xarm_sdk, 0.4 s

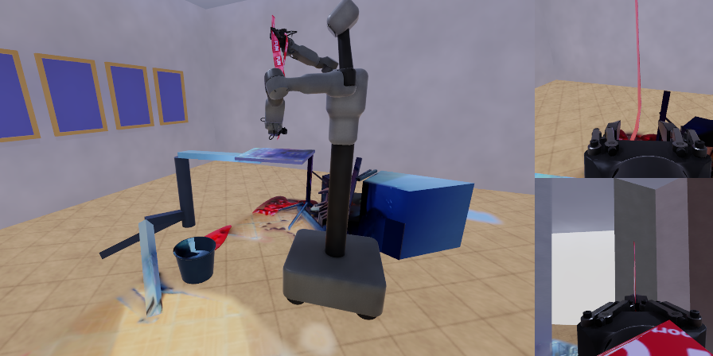R 422 -6 707, 8 99 14, 100 -8 0, 2. L 401 -137 105, 11 -96 -26, -99 -12 0, 56. Camera -22 1561 311, 28 -92 -29, -96 -29 -2
right.set_servo_cartesian([421.6, -5.6, 706.7, 0.9, -82.0, -95.4])
right.set_gripper_position(22)
left.set_servo_cartesian([401.2, -137.1, 104.6, -179.5, -75.2, -83.7])
left.set_gripper_position(530)

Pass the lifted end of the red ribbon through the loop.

right.set_servo_cartesian([421.5, -5.5, 706.8, 0.9, -82.0, -95.5])
right.set_gripper_position(0)
left.set_servo_cartesian([401.2, -149.3, 99.9, -180.6, -75.1, -82.6])
left.set_gripper_position(524)
